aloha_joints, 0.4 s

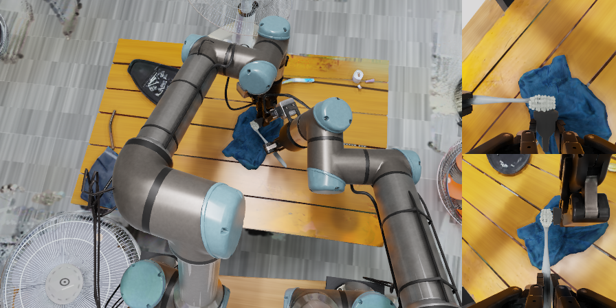R joints 95 -94 124 -122 -68 -207, 400 -5 154, 1 37 -93, 54 -78 -31, 11. L joints -101 -115 -87 -90 88 -318, 497 35 118, -37 4 -93, 74 62 -27, 26. Camera 73 -2 1207, 27 10 -96, 13 -99 -7
[-1.759, -2.003, -1.527, -1.566, 1.532, -5.548, 0.29, 1.664, -1.638, 2.156, -2.135, -1.193, -3.607, 0.13]

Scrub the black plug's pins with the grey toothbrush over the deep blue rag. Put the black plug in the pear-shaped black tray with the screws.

[-1.759, -2.003, -1.527, -1.566, 1.532, -5.548, 0.00, 1.678, -1.603, 2.137, -2.155, -1.194, -3.590, 0.00]
